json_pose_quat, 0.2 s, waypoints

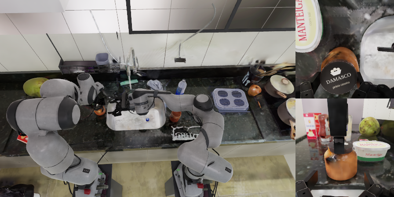R 476 226 47, 4 98 -21, 100 -4 0, 88. L 470 304 79, 0 2 -100, 1 -100 -2, 70. Camera -146 -29 1158, 53 -4 -85, -5 -100 1
{"right": {"position": [0.476, 0.226, 0.047], "rotation": [0.436, -0.562, -0.538, -0.452], "gripper": 0.088}, "left": {"position": [0.470, 0.304, 0.079], "rotation": [0.008, -1.000, -0.007, -0.001], "gripper": 0.070}}

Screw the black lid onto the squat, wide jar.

{"right": {"position": [0.476, 0.227, 0.048], "rotation": [0.440, -0.561, -0.537, -0.452]}, "left": {"position": [0.470, 0.300, 0.073], "rotation": [-0.002, -0.998, -0.070, 0.004], "gripper": 0.030}}
